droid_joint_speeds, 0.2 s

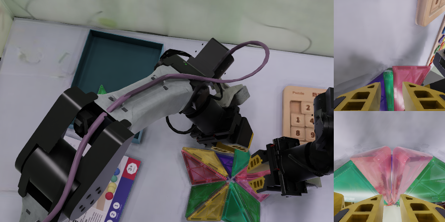R joints -2 96 52 -57 -35 74, 233 -144 53, -11 58 -81, -98 -19 0, 16. L joints -34 127 86 -40 48 -29, 292 -115 37, -31 -68 -66, -3 -69 72, 22. Camera 56 -2 817, 35 4 -94, 11 -99 0

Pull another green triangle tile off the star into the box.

[0.00, 0.00, 0.00, 0.00, 0.00, 0.00, 0.82, 0.00, 0.00, -0.01, 0.01, 0.00, -0.01, 1.00]
